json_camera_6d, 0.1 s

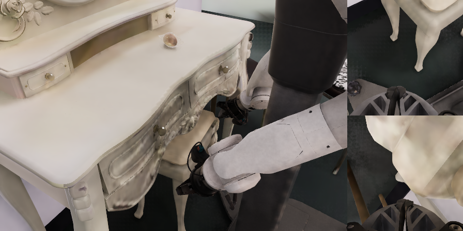R 198 0 1273, -47 35 81, -88 -26 -40, 0. L 51 201 809, -27 40 88, 89 -25 39, 0. Camera 1174, 0 -80 -60
{"right": {"position": [0.198, 0.000, 1.273], "rotation": [-0.068, 0.901, -0.428, -0.882, -0.255, -0.397], "gripper": 0.000}, "left": {"position": [0.051, 0.201, 0.809], "rotation": [-0.377, -0.880, 0.288, 0.887, -0.254, 0.385], "gripper": 0.000}}

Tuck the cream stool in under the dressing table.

{"right": {"position": [0.196, 0.003, 1.270], "rotation": [-0.070, 0.901, -0.428, -0.881, -0.257, -0.397], "gripper": 0.000}, "left": {"position": [0.051, 0.201, 0.809], "rotation": [-0.377, -0.880, 0.288, 0.887, -0.254, 0.386], "gripper": 0.000}}
